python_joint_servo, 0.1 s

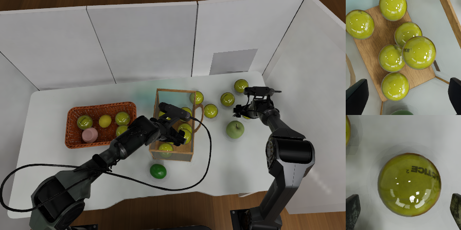R joints -11 118 -71 -9 28 6, 439 -404 57, 32 -12 -94, -17 -98 7, 88. L joints -49 108 -88 3 49 -17, 324 -39 196, 28 -29 -91, -54 -84 10, 87. Camera 28 -35 956, 43 -2 -90, -8 -100 -1
right.servo_j([-0.192, 2.054, -1.233, -0.156, 0.487, 0.112])
right.gripper.move(0.088)
left.servo_j([-0.862, 1.882, -1.539, 0.050, 0.853, -0.289])
left.gripper.move(0.087)

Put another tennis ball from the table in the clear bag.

right.servo_j([-0.207, 2.141, -1.267, -0.160, 0.410, 0.109])
right.gripper.move(0.078)
left.servo_j([-0.823, 1.851, -1.591, 0.026, 0.927, -0.302])
